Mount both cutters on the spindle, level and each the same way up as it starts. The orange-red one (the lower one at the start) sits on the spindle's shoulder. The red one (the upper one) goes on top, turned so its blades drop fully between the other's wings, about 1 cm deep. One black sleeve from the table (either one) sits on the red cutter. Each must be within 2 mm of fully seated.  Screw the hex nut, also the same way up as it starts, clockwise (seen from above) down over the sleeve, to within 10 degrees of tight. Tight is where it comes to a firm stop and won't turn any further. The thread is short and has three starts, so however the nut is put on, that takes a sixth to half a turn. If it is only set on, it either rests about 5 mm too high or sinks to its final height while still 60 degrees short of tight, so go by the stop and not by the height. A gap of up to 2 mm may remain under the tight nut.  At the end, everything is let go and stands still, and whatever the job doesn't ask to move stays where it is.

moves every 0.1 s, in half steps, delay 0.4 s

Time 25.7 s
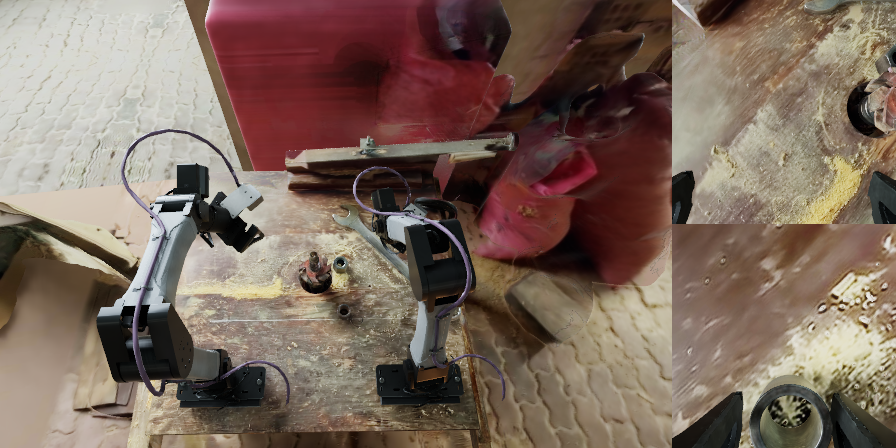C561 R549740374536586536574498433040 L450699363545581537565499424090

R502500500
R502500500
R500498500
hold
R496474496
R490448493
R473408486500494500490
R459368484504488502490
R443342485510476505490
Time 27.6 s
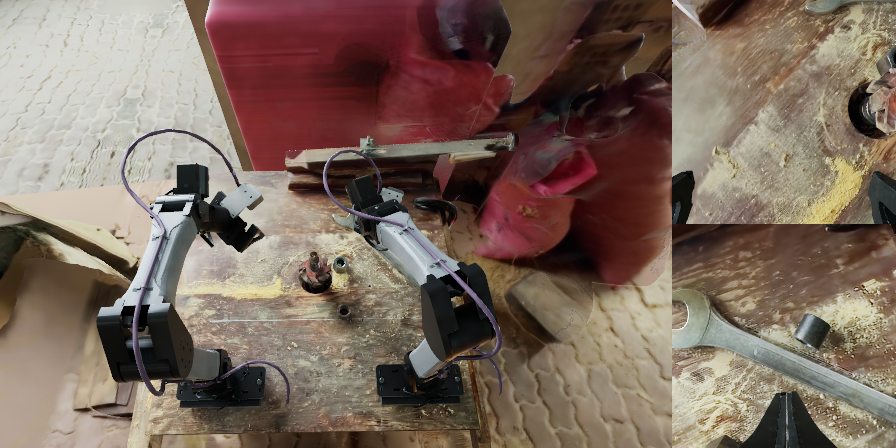C561 R530708364521586546594495466000 L450699364545581538565500424090

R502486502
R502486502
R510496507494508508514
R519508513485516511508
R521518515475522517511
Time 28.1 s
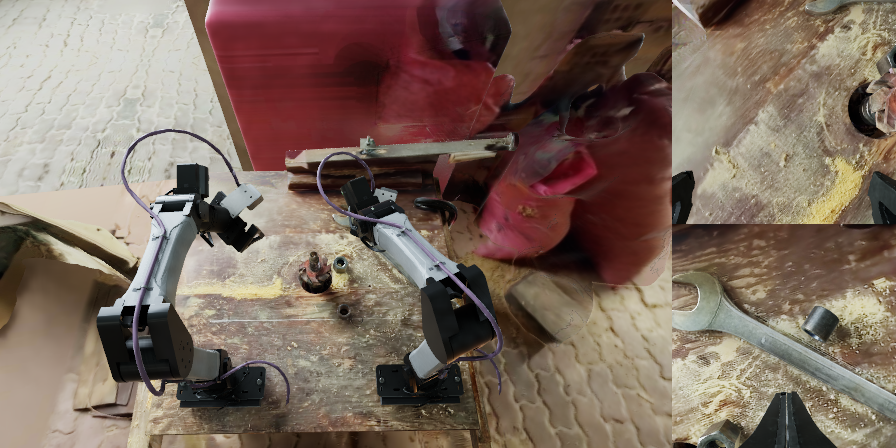C561 R528709363521587545595493470000 L450699364545581538565500424090

R519524513469526522500
R514524505466528526511
R510522501464528528508
R508520496464530530512
R508520494462530532508
R507520490462530534512
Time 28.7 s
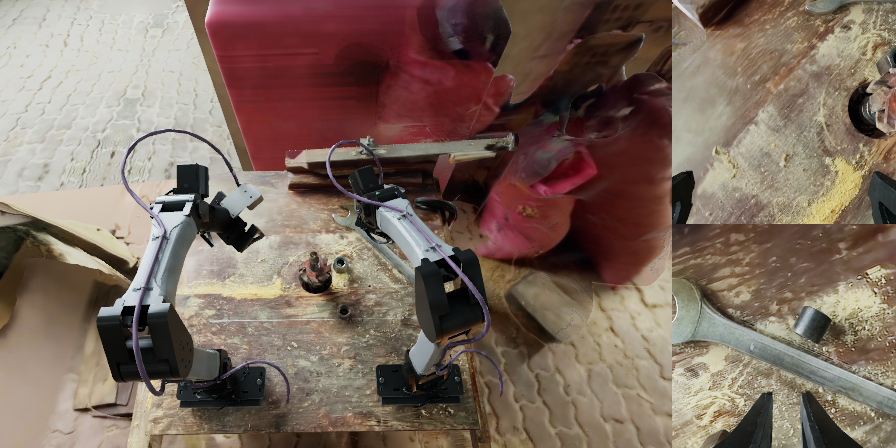C561 R532712367521592533592493461016 L450699364545581538565500424090

R507520490462530534508
R505520488462530536512
R503520488464530536508
R503520488466530538512
R501518490466530538508
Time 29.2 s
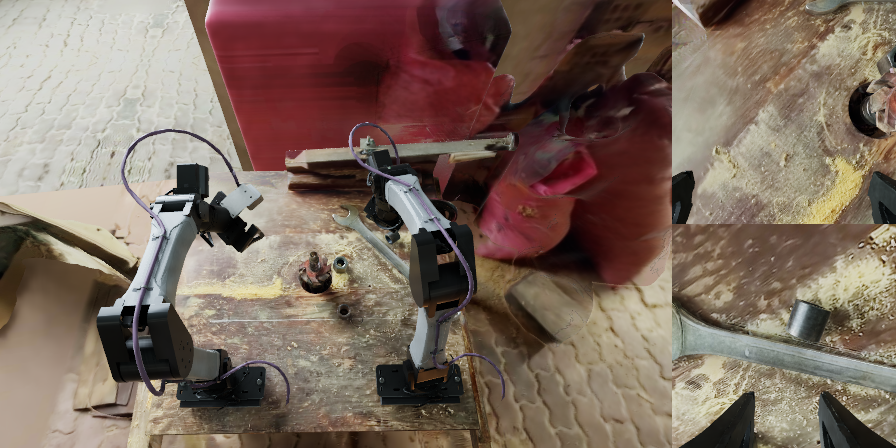C561 R535716370510599512584498446034 L450699364545581538565500424090

R500518492468528538512
R500516494472526536508
R499512490474522533500
R497508490481516525500
R494504492485510519500
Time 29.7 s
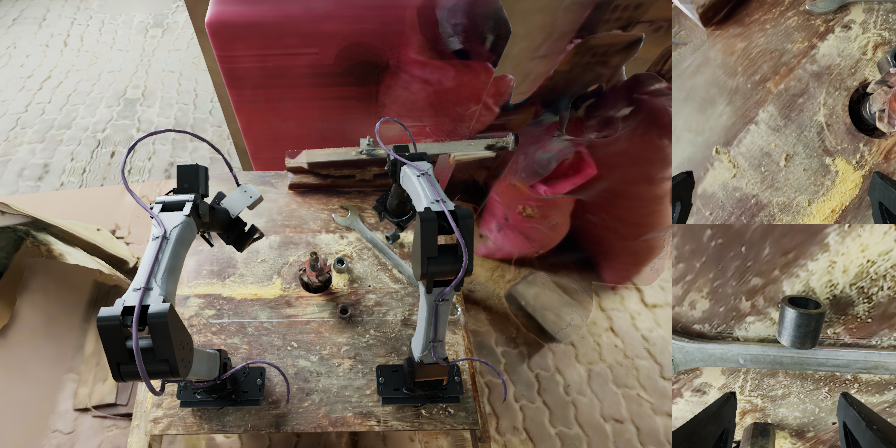C561 R539722373492599493573501432053 L450699364545581538565500424090

R494502492489508515500
R496504494491508514500
R500504496491508514500
R500506496491506512500
R498502496493506510500
